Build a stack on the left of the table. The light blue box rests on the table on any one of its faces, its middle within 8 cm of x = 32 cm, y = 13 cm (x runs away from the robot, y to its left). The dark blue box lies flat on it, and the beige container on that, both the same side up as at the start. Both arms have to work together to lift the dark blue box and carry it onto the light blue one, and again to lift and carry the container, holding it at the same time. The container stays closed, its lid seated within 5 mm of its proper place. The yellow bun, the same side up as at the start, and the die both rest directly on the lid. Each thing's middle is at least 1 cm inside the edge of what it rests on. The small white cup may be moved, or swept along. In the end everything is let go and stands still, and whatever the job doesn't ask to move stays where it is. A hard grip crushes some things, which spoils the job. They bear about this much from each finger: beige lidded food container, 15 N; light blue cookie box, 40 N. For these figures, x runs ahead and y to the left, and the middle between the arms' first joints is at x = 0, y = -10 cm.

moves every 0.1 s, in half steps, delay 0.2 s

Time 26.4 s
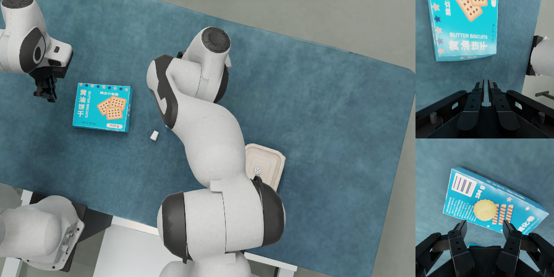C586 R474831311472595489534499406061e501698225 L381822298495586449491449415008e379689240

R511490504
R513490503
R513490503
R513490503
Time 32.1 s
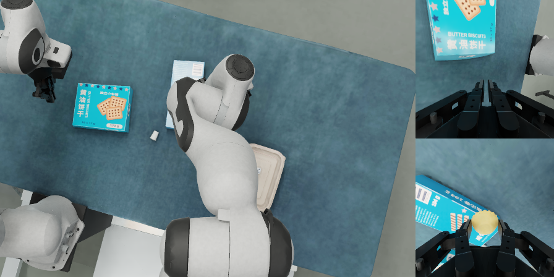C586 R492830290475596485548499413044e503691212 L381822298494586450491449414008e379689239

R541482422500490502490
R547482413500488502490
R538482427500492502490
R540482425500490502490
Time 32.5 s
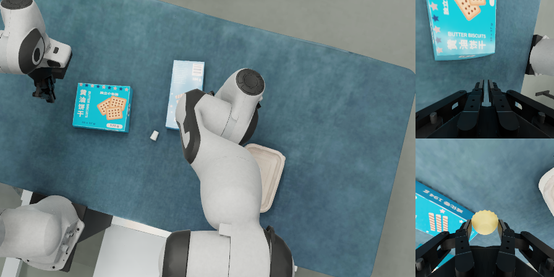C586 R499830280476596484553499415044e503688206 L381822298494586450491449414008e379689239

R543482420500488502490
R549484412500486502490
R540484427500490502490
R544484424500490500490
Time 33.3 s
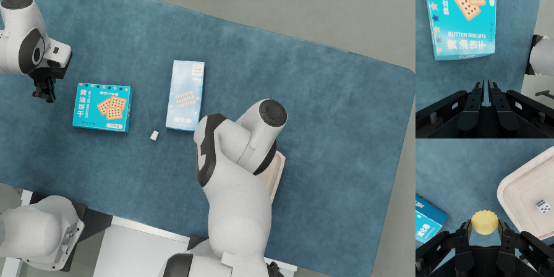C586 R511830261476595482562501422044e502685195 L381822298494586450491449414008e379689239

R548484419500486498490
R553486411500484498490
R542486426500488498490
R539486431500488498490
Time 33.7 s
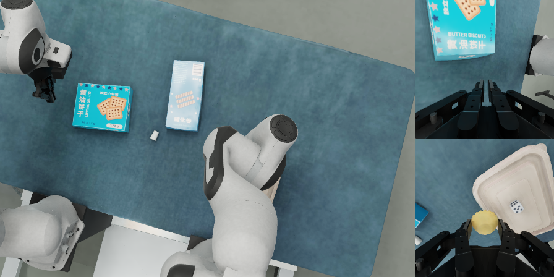C586 R518830251477595480567501426044e501684189 L381822298494586450491449414008e379689239

R532484437500488498490
R531486441500490498490
R528486446500492498490
R523486451500492498490
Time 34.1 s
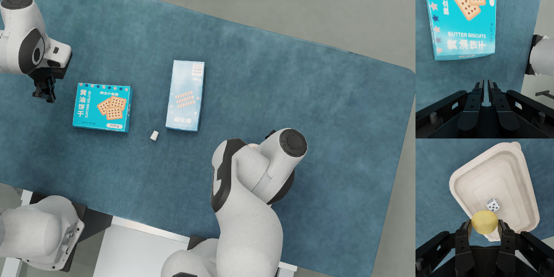C586 R523830243478595479571501429044e500684185 L381822298494586450491449414008e379689239

R521486458500492498490
R513486468500494498490
R511486471
R511486471
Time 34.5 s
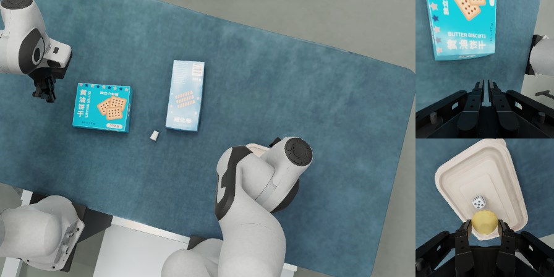C586 R526830239479595479573501431044e500684182 L381822298494586450491449414008e379689239

R513488468500496498490
R514488466500494498490
R515488468
R510488473
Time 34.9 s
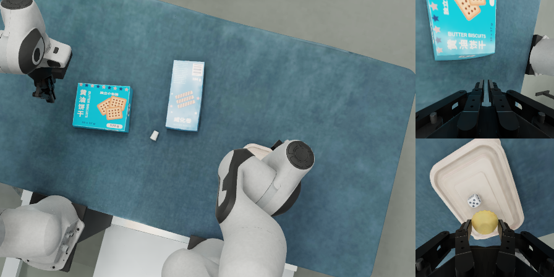C586 R527830238479595479573501432044e499683181 L381822298494586450491449414008e379689239

R507488480
R506488482
R504488483
R504488483
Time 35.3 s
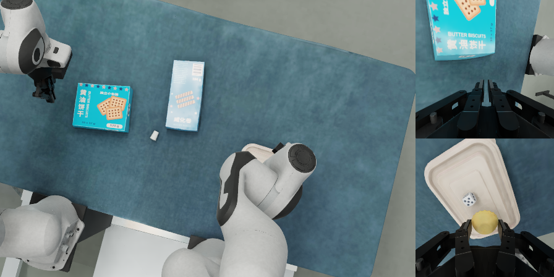C586 R528830236479595479574501433044e499683180 L381822298494586450491449414008e379689239

R504488483
R504488483
R505488485
R503488487
R502490491
R502494493
R502496493
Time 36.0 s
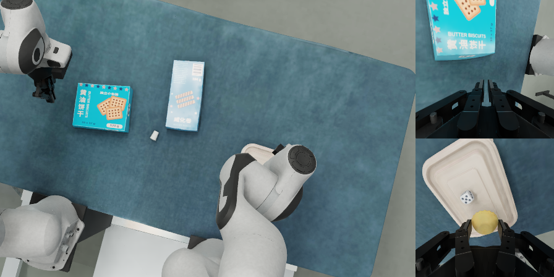C586 R529829235480596478574500433044e498683179 L381822298494586450491449414008e379689239

R502498493
R501498494
R501498496
R501498496
R501496496
R501496496
R501496496
R501498496
R501498496
R501498496
R501498496
R501498498
R501498498
R501504498
R501512498
R503526497
R504540499
R504544501
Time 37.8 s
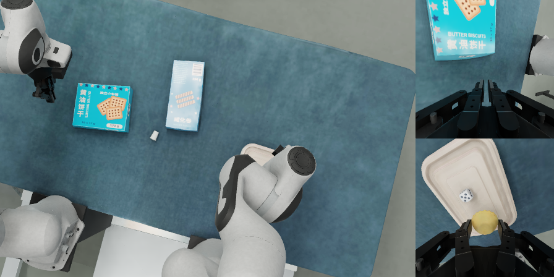C586 R528829234480596478574500433044e498683178 L381822298494586450491449414008e379689239

R505546503
R505542505
R506536507
R504530507
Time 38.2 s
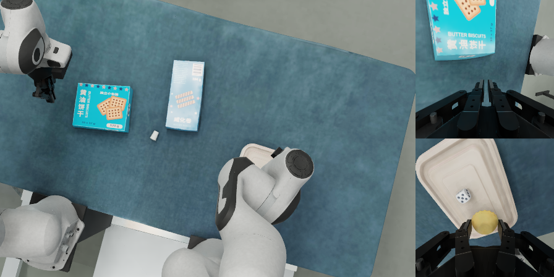C586 R528833233481596479575500433044e499683180 L381822298494586450491449414008e379689239

R504524509
R504522509498500500514
R505520511498500500514
R505520511498500500514
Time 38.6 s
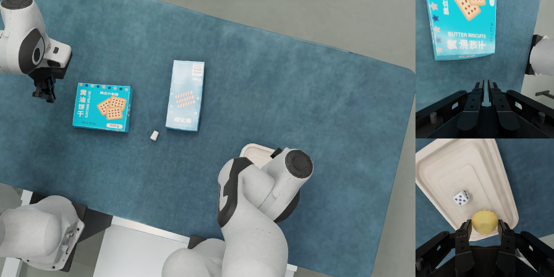C586 R528834233481596478575500433044e500683182 L381822298494586450491449414008e379689239

R505520511498500500507
R505520511
R505520511
R504518509
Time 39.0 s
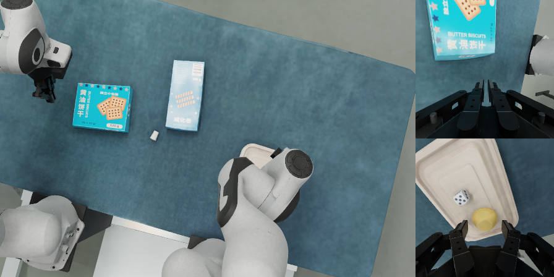C586 R529834233481596479575500433057e501684182 L381822298494586450491449414008e379689239

R501516506
R501512504
R499506502
R499504502
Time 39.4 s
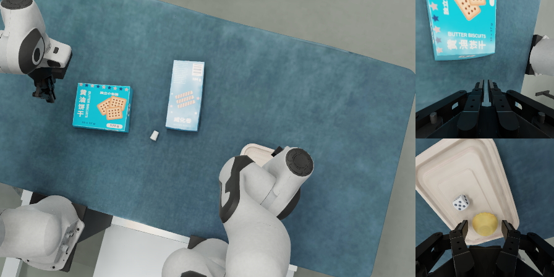C586 R529836234481596478575500433057e502684185 L381822298494586450491449414008e379689239

R498488500 L511500502501500498500
R498474500 L521502503503500497500
R491452513500506500500 L548504505509498494500
R483430523500510500500 L576508507514498489500
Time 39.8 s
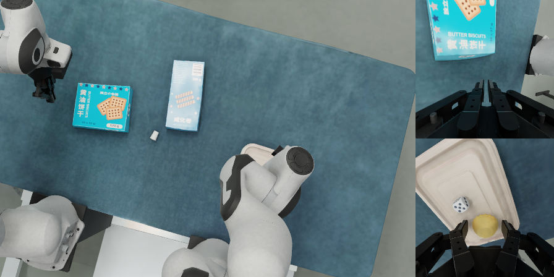C586 R530836234481596478575500433057e502684185 L381822298494586450491450414008e379689239

R468432547500520500500 L598510505517496486510
R454442566502530500500 L608508503519494483510
R447460564502530501500 L592502499515492484508
R439478570500532502500 L588498498515492484507
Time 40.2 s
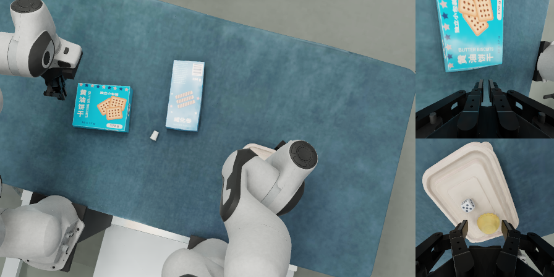C586 R529829240480596479570499429057e501684183 L392824301497590457488457411018e381689238

R437488573499536504500 L584498498517492484507
R440494574497536505500 L580498499517492484506
R441502582497538505500 L586498498517492484507
R441506588498538507500 L588498498517492484507
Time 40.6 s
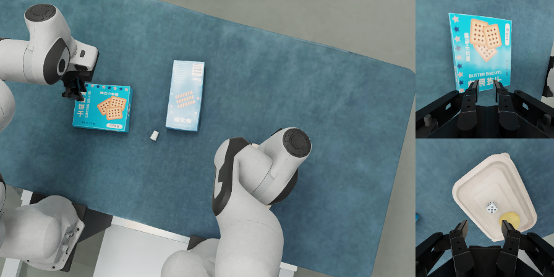C586 R524827249479596483561500421057e500684184 L403826302503593463487463408025e383688237

R444510585498536507500 L584498498515492486506
R445510589497538505500 L586498498515494486507
R444510592499540504500 L586498500515494484507
R445510587499538504500 L582498501515492484507
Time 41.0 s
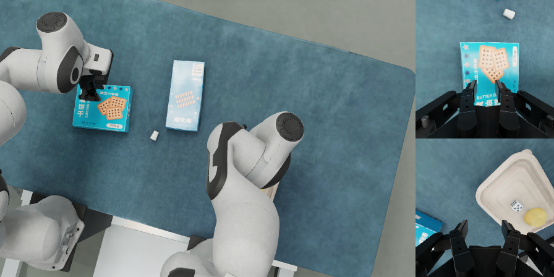C586 R517827262476596487546499411057e501684191 L417827303509595472487473405032e385688236

R443508590499538504500 L582500501515492484508
R442508592499538504500 L585502502515492484508
R445506587499538504500 L581504503515494486506
R443506590501538506500 L583506503515494486507
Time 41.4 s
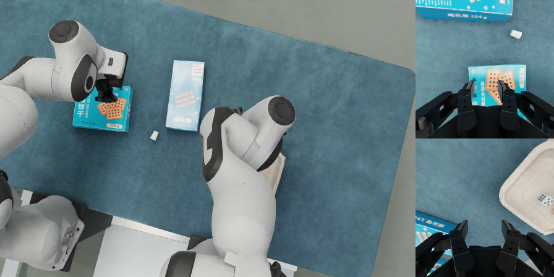C586 R512828273474596490532499405057e503686197 L428827304515597479487481403043e387688235

R442506592501540506500 L585510504515492486507
R445504587501538506500 L581512505513492485506
R447504580499534506500 L573516505509494487505
R453502571499530506500 L559518506507494488505
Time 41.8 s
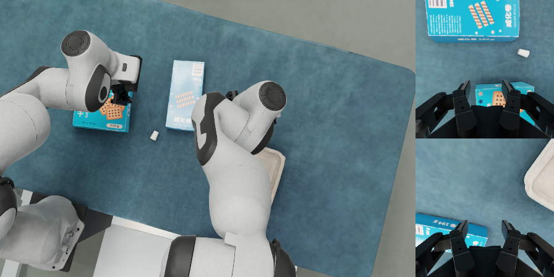C586 R505829287473596496514500401057e504688205 L441827305522597490488492401053e389688234

R459502561499528504500 L549516509506494490505
R463500552501524504500 L541516509504494491500
R465498543501522504500 L537514508502496491500
R467496535501518506500 L533512509502496493500
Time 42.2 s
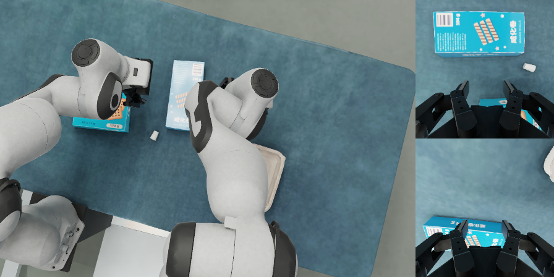C586 R502830295473596498504499400057e504690210 L448828305525597494489497401058e391689235

R470494530501516506500 L531510509501498494500
R472494527501514506500 L529510510501496494500
R472494527501514506500 L531510509500496492500
R472494527501516506500 L531510511500496492500
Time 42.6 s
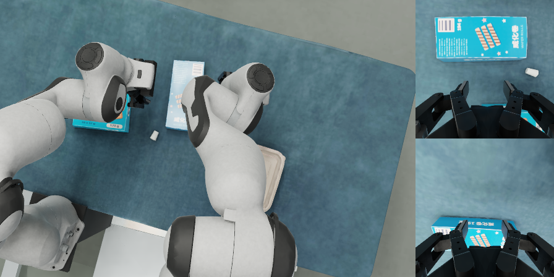C586 R500831299473596500498499400057e504691213 L451829305526597496489499401058e392689236

R471494525501514504500 L529510510500496492500
R474494519501512504500 L525510510501498494500
R477494514501510504500 L519510510499498494500
R480494511501508504500 L516510508
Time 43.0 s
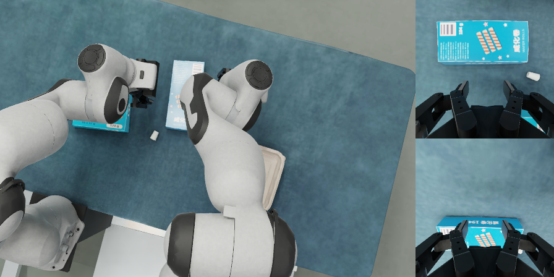C586 R498831301472596501494499400057e504692214 L453829306527596497490500401058e393689236

R481494509501508504500 L516508508
R481492509501508504500 L514508509
R481492509501508504500 L514508509
R481492509501506506500 L514508509
R481492509501506506500 L514508509
R481492509501506506500 L514508509
R481492509501506506500 L514508509
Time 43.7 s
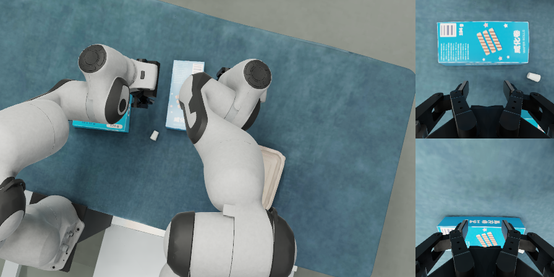C586 R498831302473596501494499400057e504692215 L453829306527596497490500400058e393690237

R481492509501506506500 L512508505
R485494508501504504500 L507506504
R489496505 L502502501
R494498501
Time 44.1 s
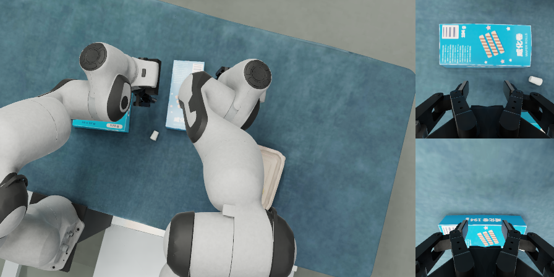C586 R497830303471596502492500400057e504692215 L455830307529596496491499400058e393690239

hold
hold
hold
R496514499 L504512499
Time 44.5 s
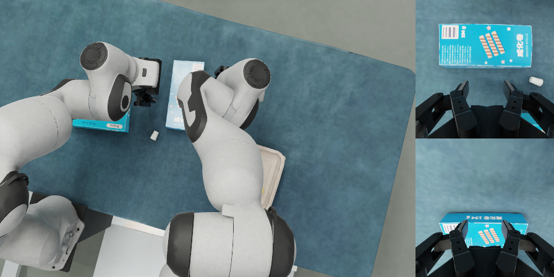C586 R496830303471596502491500400057e504692215 L455830307529596496491499400058e394691239

R496528499 L506528499
R493558498 L511556495
R493582498 L517582494
R493578498 L515578494
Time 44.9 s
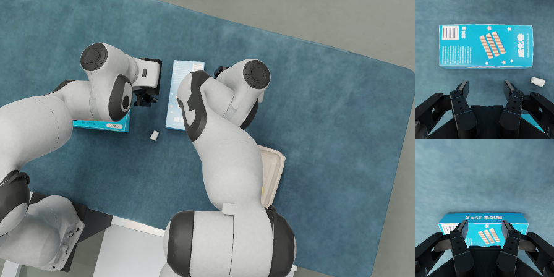C586 R495832303470595502490499400057e505693217 L456832307530595497491500400058e395692242

R493574498 L520576497
R492564502 L523566501
R485544508 L528548504
R480528509 L532532505
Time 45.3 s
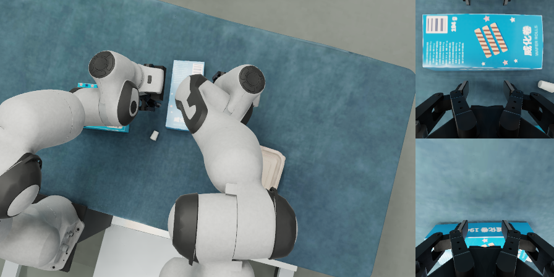C586 R494844301470596501489498401057e506698224 L457844305529596497491499400058e398697249

R468512512 L540516503
R462502511 L546504501
R464494511 L544496502
R463488509 L541490500
